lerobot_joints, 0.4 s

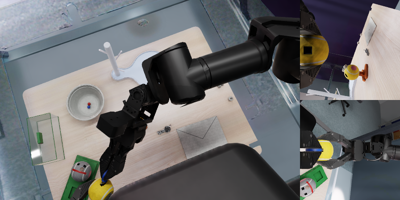R joints -59 -37 85 -124 -51 34 42, 154 131 256, -54 66 -52, 83 50 -23, 5. L joints -15 91 -107 -117 -157 57 -12, 118 167 204, 47 -86 -19, 83 50 -24, 57. Camera 146 8 904, 23 -10 -97, -38 -92 0
{"right_j1.pos": -59.4, "right_j2.pos": -37.0, "right_j3.pos": 85.2, "right_j4.pos": -123.6, "right_j5.pos": -51.3, "right_j6.pos": 33.7, "right_j7.pos": 41.8, "right_grip.pos": 5, "left_j1.pos": -15.5, "left_j2.pos": 91.3, "left_j3.pos": -107.2, "left_j4.pos": -116.7, "left_j5.pos": -156.7, "left_j6.pos": 57.1, "left_j7.pos": -11.9, "left_grip.pos": 53}

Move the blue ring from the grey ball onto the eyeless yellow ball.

{"right_j1.pos": -59.6, "right_j2.pos": -35.9, "right_j3.pos": 86.2, "right_j4.pos": -123.7, "right_j5.pos": -50.3, "right_j6.pos": 35.2, "right_j7.pos": 40.9, "right_grip.pos": 0, "left_j1.pos": -15.5, "left_j2.pos": 91.3, "left_j3.pos": -107.2, "left_j4.pos": -116.7, "left_j5.pos": -156.7, "left_j6.pos": 57.0, "left_j7.pos": -12.0, "left_grip.pos": 37}
